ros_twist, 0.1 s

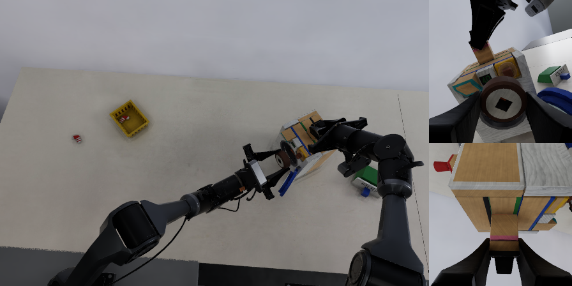R 437 -300 234, 60 36 -72, -52 85 -1, 31. L 366 -207 161, 52 -86 -1, -79 -47 -40, 51. Camera 71 -36 966, 39 2 -92, 6 -100 0

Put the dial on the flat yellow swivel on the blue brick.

right_twist: {linear: {x: 0.000, y: 0.000, z: 0.000}, angular: {x: 0.00, y: 0.00, z: 0.00}}
right_gripper: {position: 0.000}
left_twist: {linear: {x: -0.011, y: -0.012, z: 0.010}, angular: {x: -0.57, y: 1.00, z: 0.00}}
left_gripper: {position: 0.010}
